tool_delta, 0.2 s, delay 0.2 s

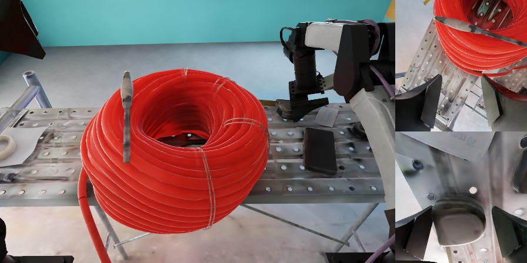R 311 501 657, 31 95 -3, -22 4 -98, 86. L -260 146 391, 55 67 49, 49 22 -84, 59. Camera 528, -2 67 74, 100 2 0

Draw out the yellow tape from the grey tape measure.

R507508494498502497501 L500500500500500500501
